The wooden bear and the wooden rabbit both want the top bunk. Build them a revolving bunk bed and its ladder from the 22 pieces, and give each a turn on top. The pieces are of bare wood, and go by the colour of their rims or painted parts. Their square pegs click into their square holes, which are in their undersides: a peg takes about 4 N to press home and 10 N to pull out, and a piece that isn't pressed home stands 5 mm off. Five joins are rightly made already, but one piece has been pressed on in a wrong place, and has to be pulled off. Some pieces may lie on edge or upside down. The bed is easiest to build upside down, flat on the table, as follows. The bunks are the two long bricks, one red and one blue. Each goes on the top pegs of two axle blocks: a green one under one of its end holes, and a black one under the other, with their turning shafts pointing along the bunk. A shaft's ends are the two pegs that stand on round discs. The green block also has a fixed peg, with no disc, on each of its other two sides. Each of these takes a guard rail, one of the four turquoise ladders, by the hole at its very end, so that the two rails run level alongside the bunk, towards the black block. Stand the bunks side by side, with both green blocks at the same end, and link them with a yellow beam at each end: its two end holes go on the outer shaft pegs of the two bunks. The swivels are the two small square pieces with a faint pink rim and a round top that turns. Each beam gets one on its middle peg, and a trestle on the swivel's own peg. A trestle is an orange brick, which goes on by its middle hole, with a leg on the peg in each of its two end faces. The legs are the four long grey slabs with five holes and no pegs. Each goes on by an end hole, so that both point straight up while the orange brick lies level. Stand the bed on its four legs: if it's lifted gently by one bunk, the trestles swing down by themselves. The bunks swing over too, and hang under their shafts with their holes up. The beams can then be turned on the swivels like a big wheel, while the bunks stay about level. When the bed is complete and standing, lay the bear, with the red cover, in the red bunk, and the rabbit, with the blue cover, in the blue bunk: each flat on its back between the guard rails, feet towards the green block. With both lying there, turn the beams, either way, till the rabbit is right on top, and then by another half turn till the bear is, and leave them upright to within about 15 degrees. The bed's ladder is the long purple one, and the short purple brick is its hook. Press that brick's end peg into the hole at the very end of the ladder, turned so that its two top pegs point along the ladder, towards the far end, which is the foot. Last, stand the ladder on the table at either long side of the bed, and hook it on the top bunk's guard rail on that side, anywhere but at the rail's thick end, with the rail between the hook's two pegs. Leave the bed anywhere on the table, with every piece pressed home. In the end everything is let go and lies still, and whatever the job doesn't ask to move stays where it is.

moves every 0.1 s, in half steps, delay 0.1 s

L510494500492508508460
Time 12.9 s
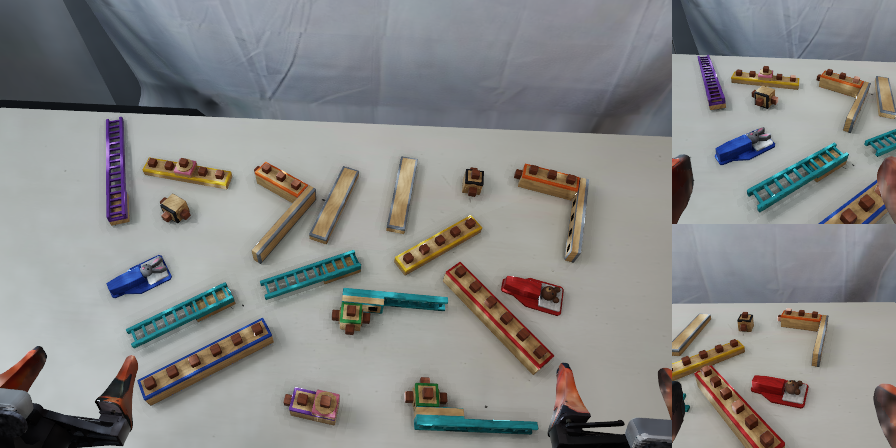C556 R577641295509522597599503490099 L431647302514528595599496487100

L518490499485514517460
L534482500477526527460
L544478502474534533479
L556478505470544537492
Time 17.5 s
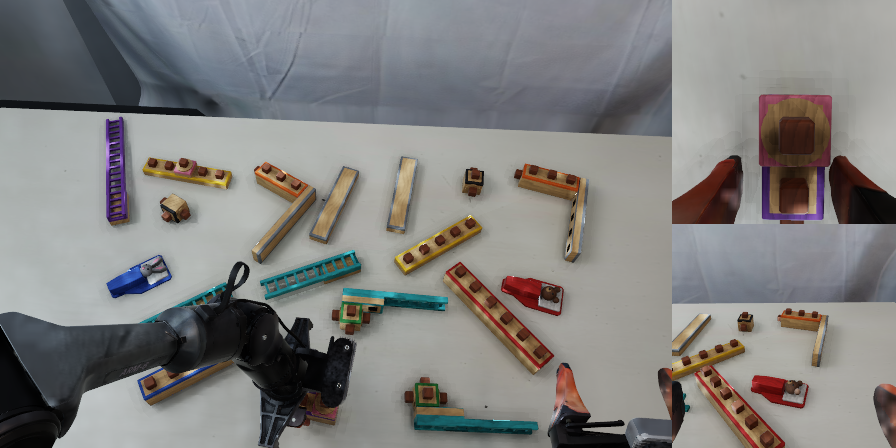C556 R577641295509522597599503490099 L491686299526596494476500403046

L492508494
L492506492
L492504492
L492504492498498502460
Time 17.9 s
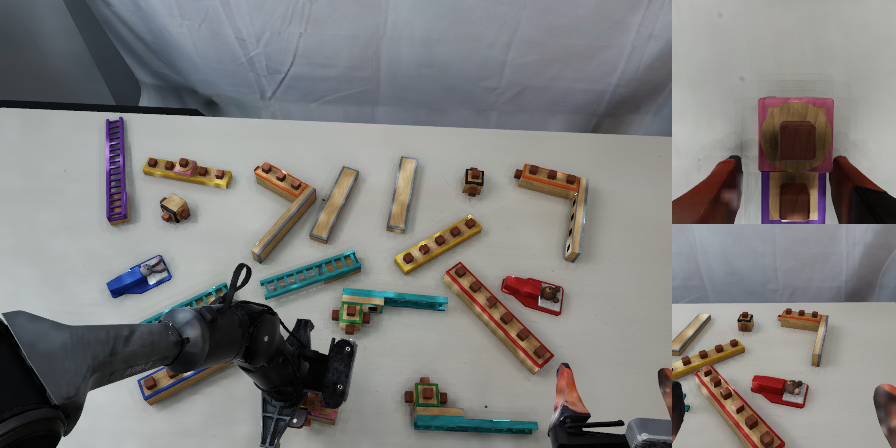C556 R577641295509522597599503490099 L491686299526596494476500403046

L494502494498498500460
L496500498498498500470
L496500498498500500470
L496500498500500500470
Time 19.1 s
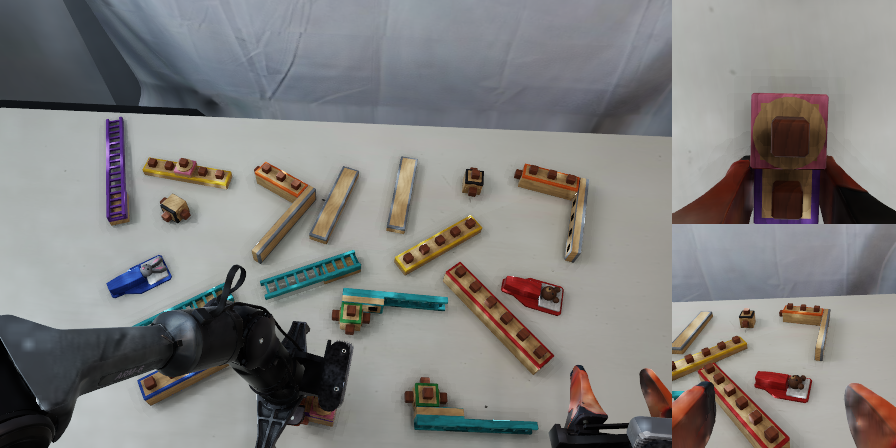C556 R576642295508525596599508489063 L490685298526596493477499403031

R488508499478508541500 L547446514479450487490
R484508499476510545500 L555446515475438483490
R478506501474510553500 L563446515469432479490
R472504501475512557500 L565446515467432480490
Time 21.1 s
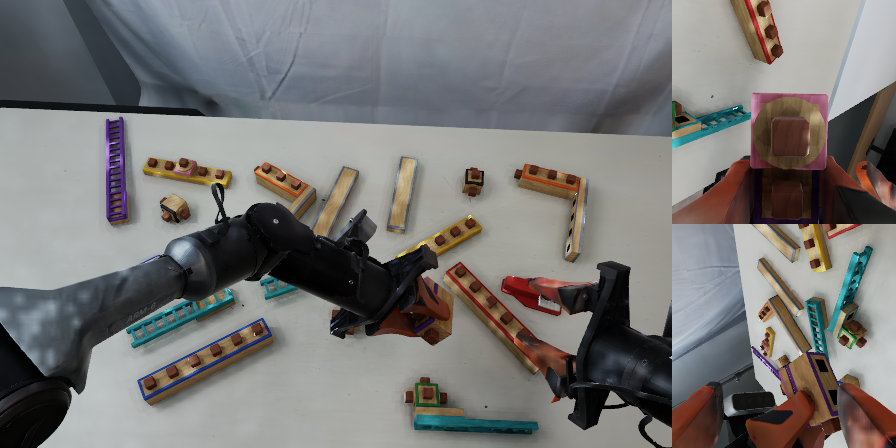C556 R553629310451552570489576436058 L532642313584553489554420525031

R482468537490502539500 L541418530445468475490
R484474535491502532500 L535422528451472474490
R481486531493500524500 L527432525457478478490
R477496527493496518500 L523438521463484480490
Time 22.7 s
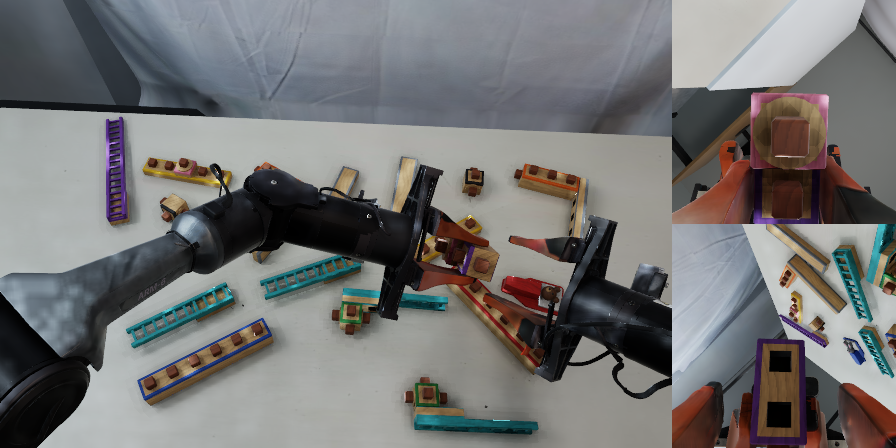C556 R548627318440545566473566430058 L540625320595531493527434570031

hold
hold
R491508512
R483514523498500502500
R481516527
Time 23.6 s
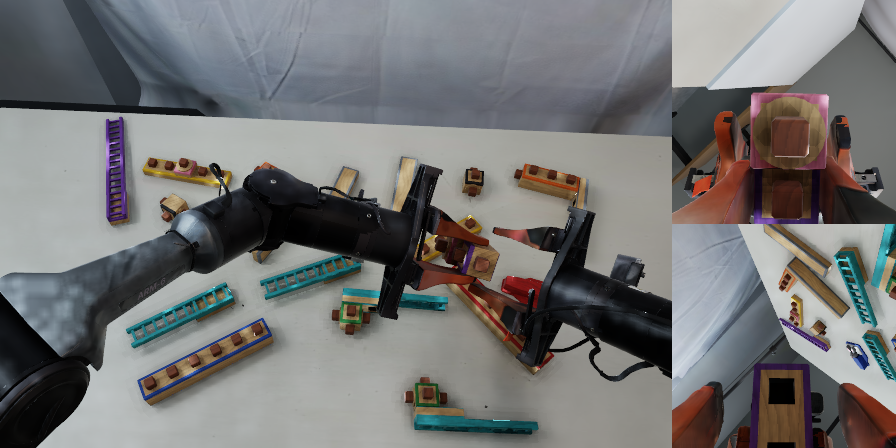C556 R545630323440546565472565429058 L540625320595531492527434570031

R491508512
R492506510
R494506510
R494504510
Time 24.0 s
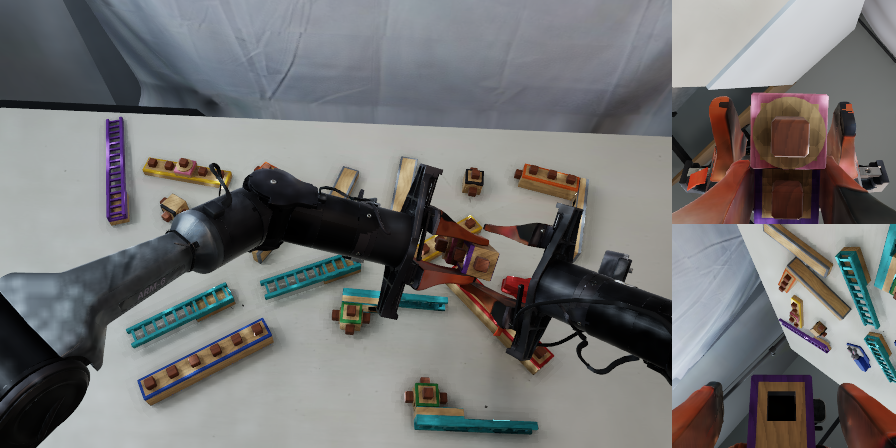C556 R543631325440546565472565429058 L540625320595531492527434570031

R496502506
hold
hold
R500500498
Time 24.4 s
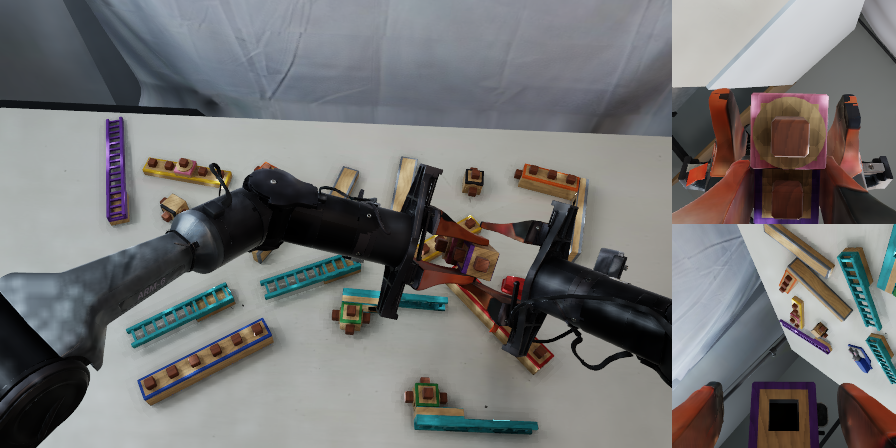C556 R542632326440546566472565429057 L540625320595531493527434570031

R500500498500500500460
R500500498500500500460
R500500498500500500460
R500500498500500500469
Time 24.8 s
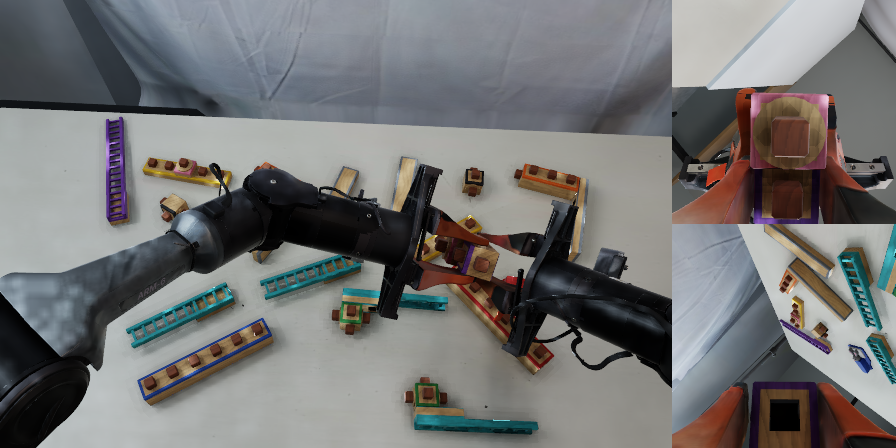C556 R542632326440546566472565429031 L540625320595531492527434570031

R500500498500500500469
R500500498500500500470
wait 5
R500500500 L502500500
L502500500500500500515
L500500500500500500515
L500500500500500500512
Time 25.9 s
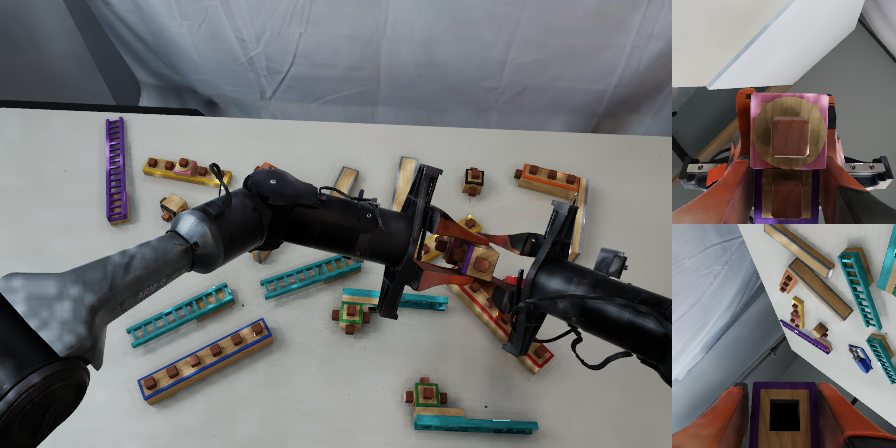C556 R542632326440546566472565429031 L540625320595531492527434570038

hold
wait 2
L484494503
L466488506
L430484505508500506500
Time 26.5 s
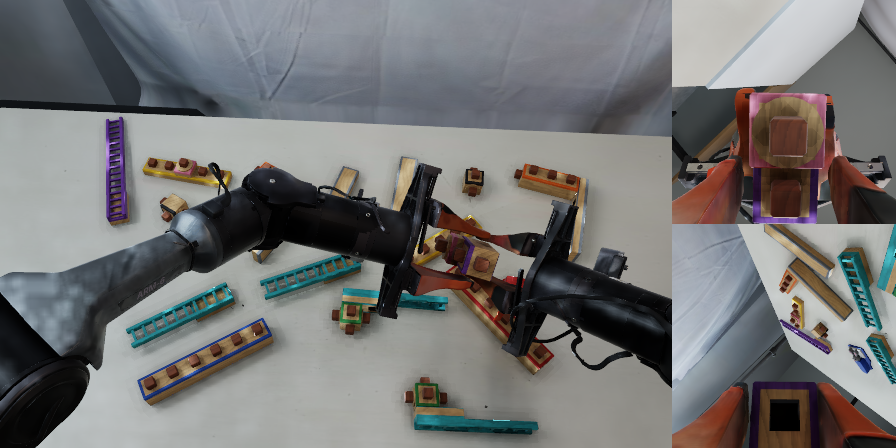C556 R542632326440546566472565429031 L538624321595530493526434570045

L402486501515502511500
R506504506500502498490 L390506493535504524500
R511510512500504496490 L387524489550508536500
R517514517500508492490 L391536491560510543500
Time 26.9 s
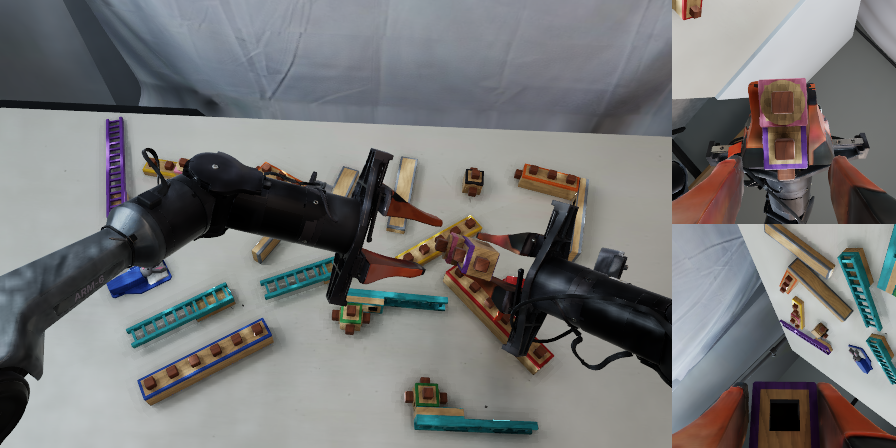C556 R543632326440546566472565429031 L524621322593536496531428563045

R521520521499508488490 L394542495564508547500
R525524525499510486490 L413542518562502543500
R525524527499508484490 L432540541562496537500
R525522525501508484490 L507532560527486511500
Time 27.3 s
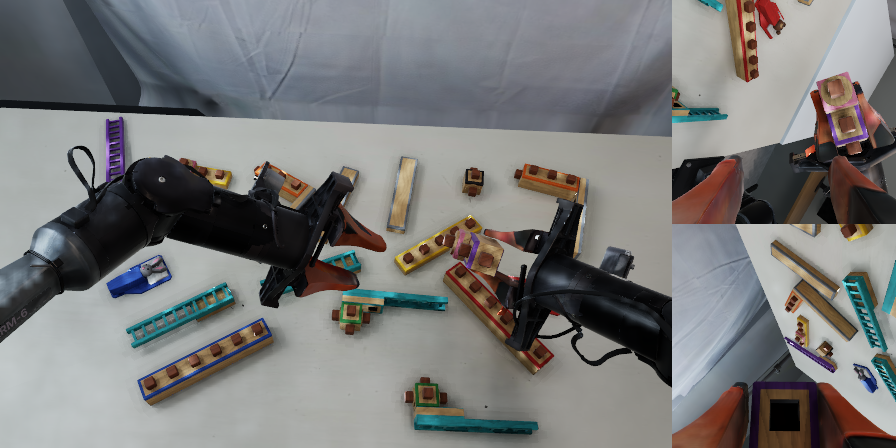C556 R547635330447549569471566431031 L508627321581557509552421532045

R525520525501506484490 L571524567493478486500
R523518523501506486490 L611524561469472471500
R521516521501506486490 L623524552456470466500
R519514521501504486490 L604522541459474470500
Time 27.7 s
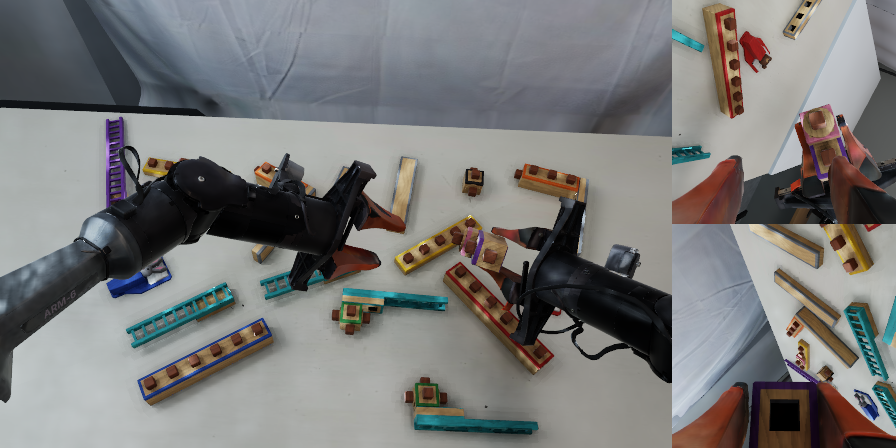C556 R550638332453552571472568432031 L522631331586550513540420545045

R517512519501504488490 L586522534463476476500
R517512519501504488490 L561520525471482483500
R517510517501504488490 L549518520477484487500
R515510515502502490490 L537516514486490493500
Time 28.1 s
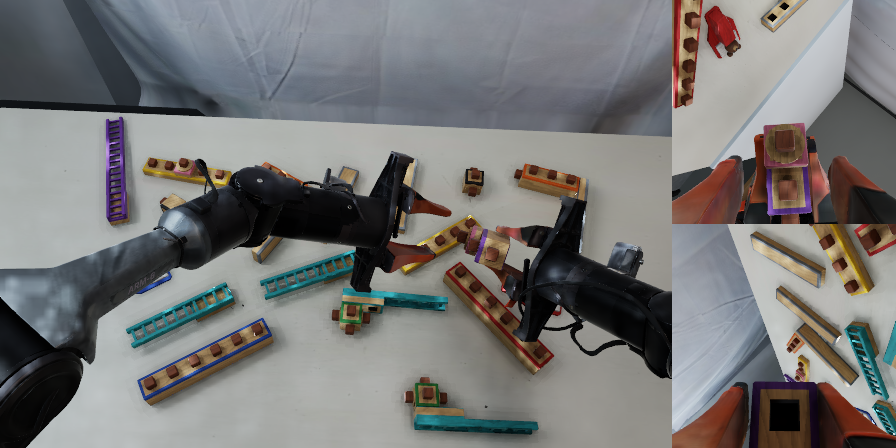C556 R552640334458555573474569433031 L534634336590542514525426562045

R513508515500502490490 L531514511494494498500
R509506512500500492490 L518510507
R506502510 L508508506
R504502508 L502506504
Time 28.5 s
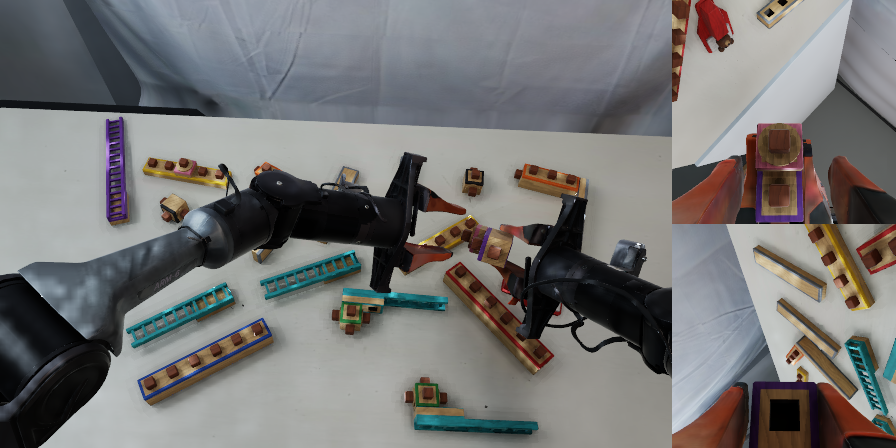C556 R554641335461556573476570433031 L538636336590541514523427565045

R502500508 L500506504
R502500506 L500506504
R502500506 L500506504
R502500506 L500506502
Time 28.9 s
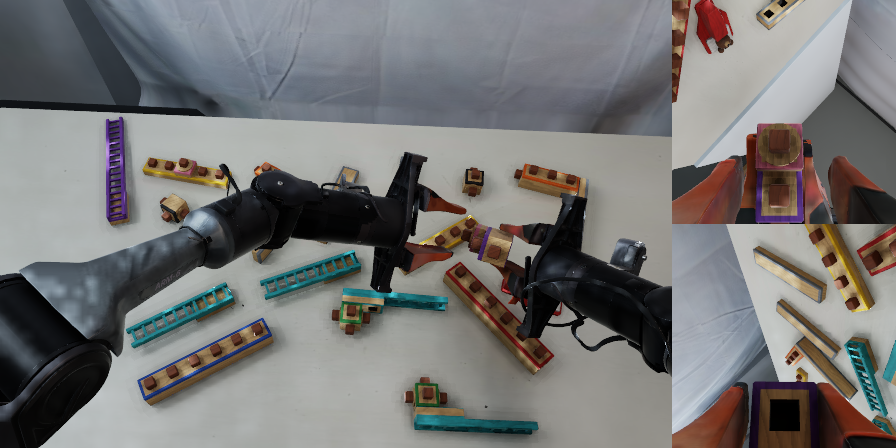C556 R554641335461556573476570433031 L538636337590541515522427565045

L502504502
hold
hold
hold
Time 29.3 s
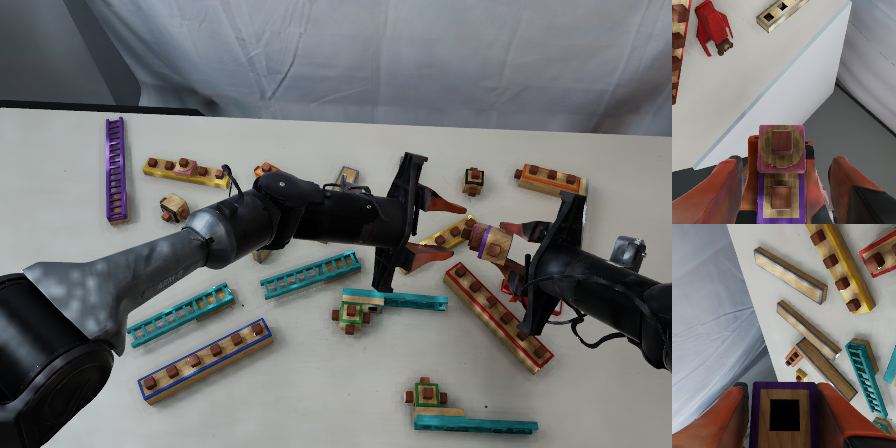C556 R554641336461556573477570433031 L538636337590542516522428565045

hold
L514510499500498500500
L524516501
L530518503
L520508503
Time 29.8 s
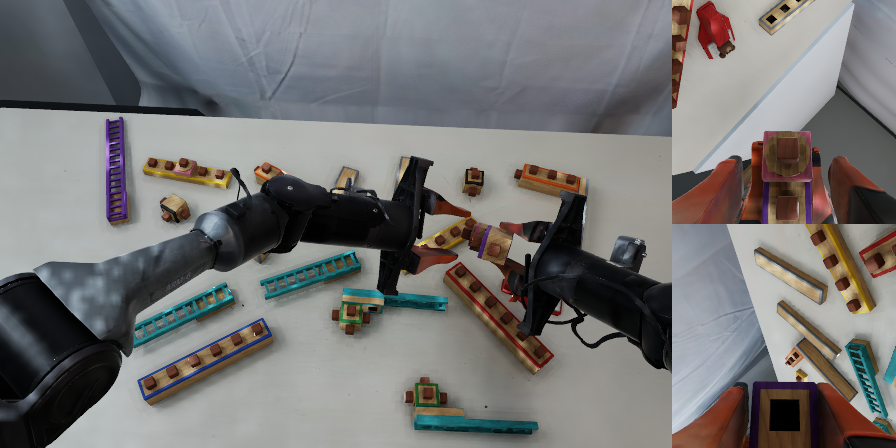C556 R554641336461556573477570433031 L540638337589542516523428566045

L518504505
L516502505
L518504505
L518504503
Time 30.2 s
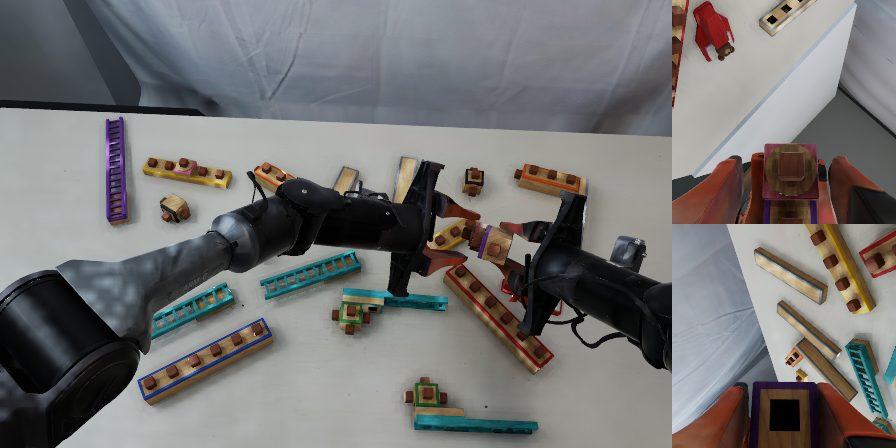C556 R554641336461556573477570433031 L543640338589543516523428565045

L516502503
L514502503
L512502503498498500500
L508500504
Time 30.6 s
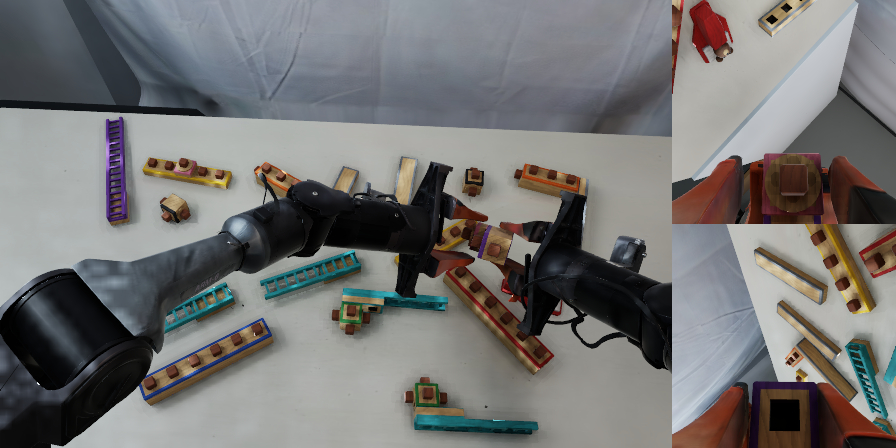C556 R554641336461556573477570433031 L546641338589543516523427565045

L504498502
hold
L498498500
L498498500502500500460
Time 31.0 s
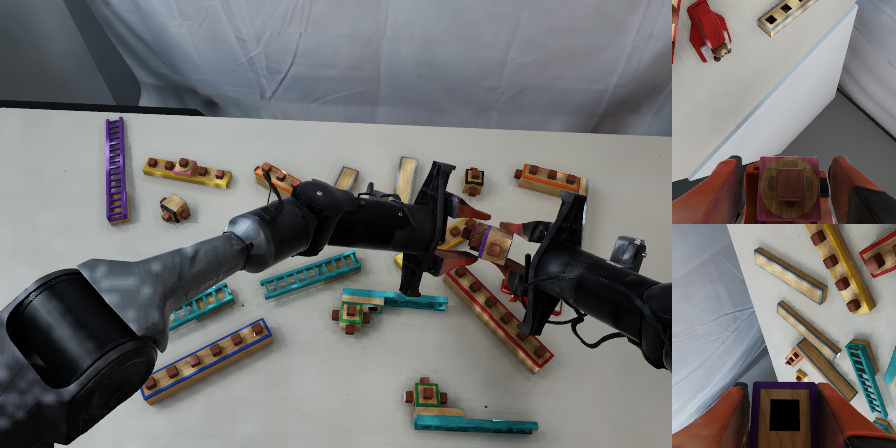C556 R554641336461556573477570433031 L547641338589543517522428566045

L500498500502500500460
L498500498502500500470
L500500498500500500470
L500500498500500500470
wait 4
R502500500 L496500502
R504500500 L494502504
R506500500502502500490 L492502506
R508500500 L490504510
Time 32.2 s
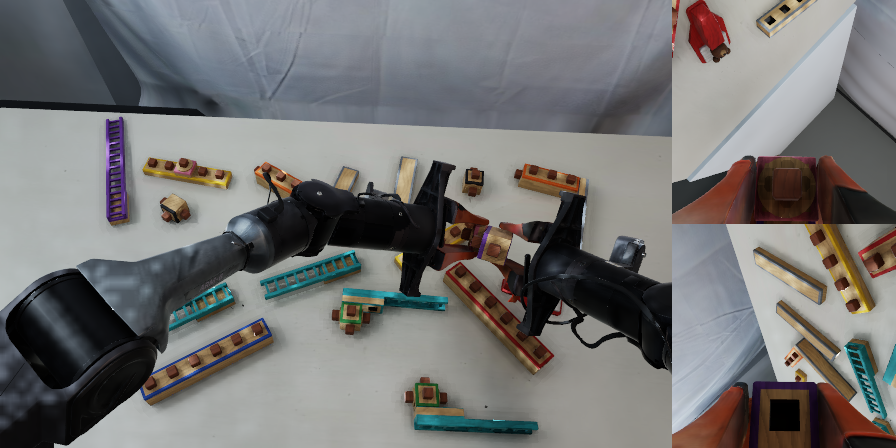C556 R554641336461557573477570433031 L547641338589543517522428566030

R514502501502504498490 L485504519502496500490
R518502501502506496490 L479506529502494500490
R522502503502508496490 L474508537502490502490
R528504505502510496490 L468510548502488504490
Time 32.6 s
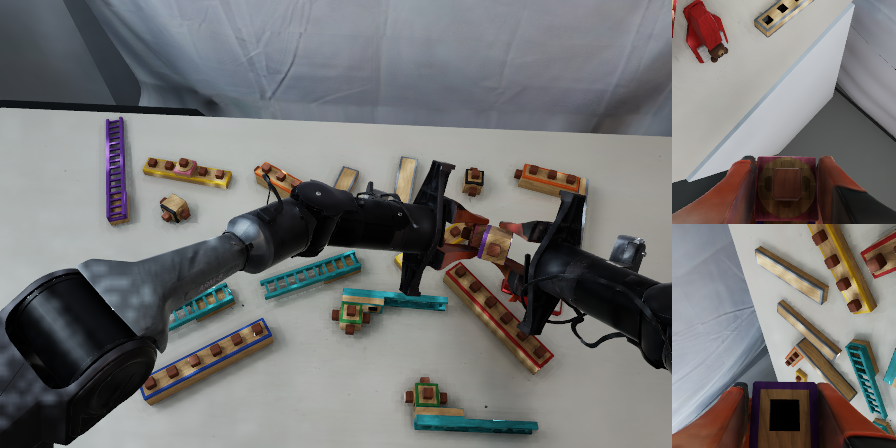C556 R554641336461556573477571433031 L547641339589542517521427565030

R534504508502512494490 L461510558502484504490
R541504510502516494490 L455512568502480506490
R547504512502518492490 L450514578504476508490
R553504514502520492490 L444514587504472510490
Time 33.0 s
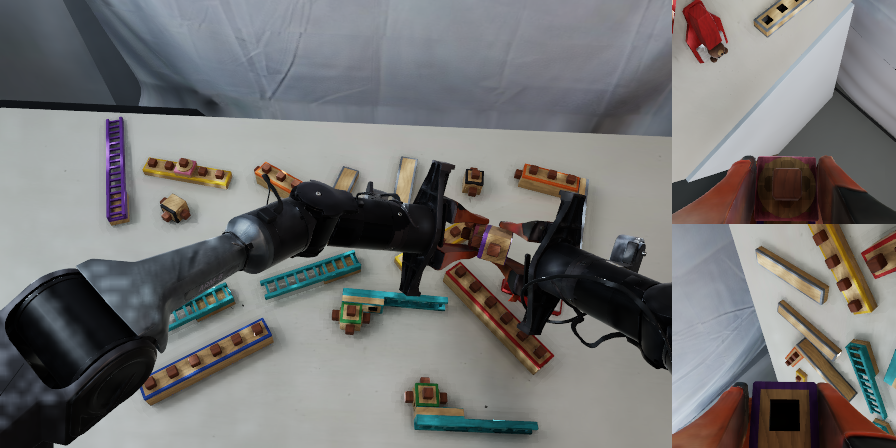C556 R554641336461556573478571433031 L547641339589542517521427565030

R557506515504522490490 L438516595506468510490
R561504517504524490490 L435516601506466510490
R563504517503524488490 L431518605506464510490
R563504515504524490490 L431518603506466510490
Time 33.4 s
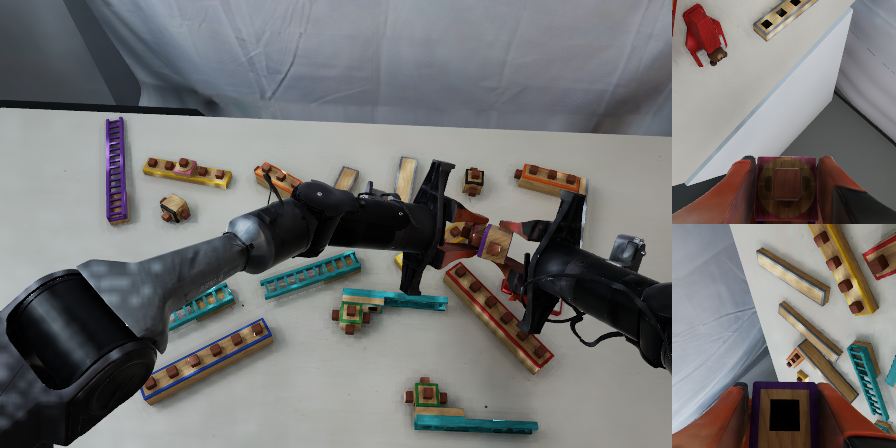C556 R555641337462556574477571434031 L546641340588543520521427565030

R557504513504522490490 L432518597506468510490
R526504505500510494490 L464512550502486504490
R514504501 L489510517
R512504499500504498490 L491510514498498500490
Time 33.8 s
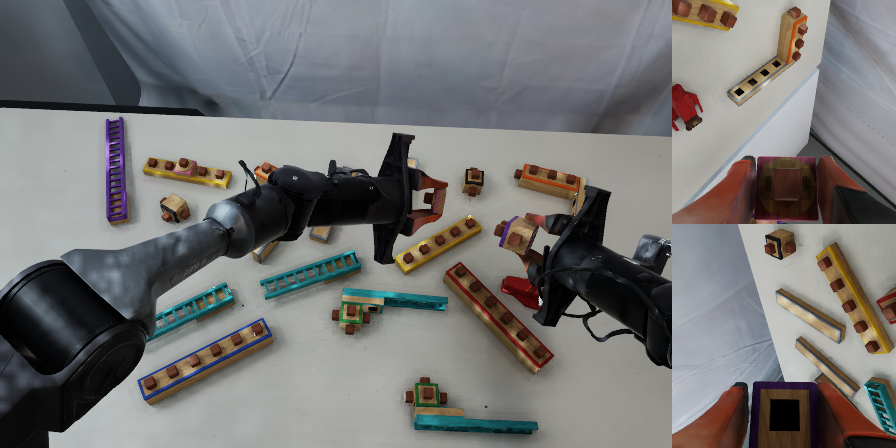C556 R563641339473556578473574438031 L536643354582545536513425565030

R510504502 L491508514
R508504500 L493506512
R506504500 L494504510
R506506498 L496504508
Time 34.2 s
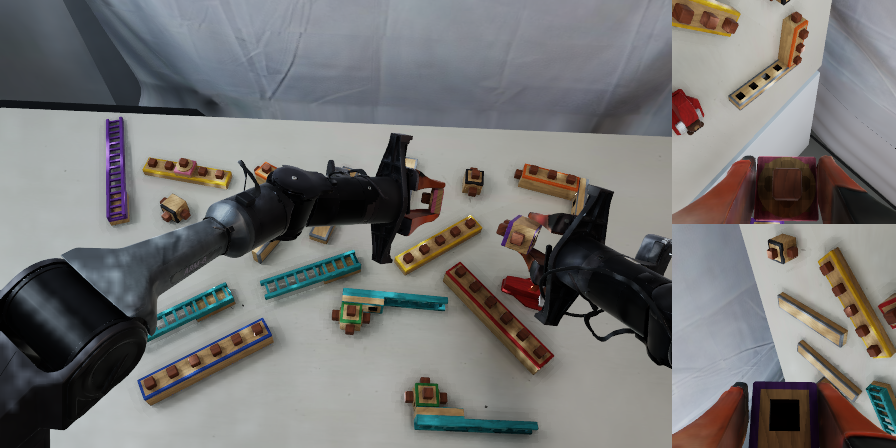C556 R563641339475556579473574439031 L536644355581546536513425565030

R504506498 L498504506
R504506498 L498502506
R502506498 L498502506
R502506498 L498500506
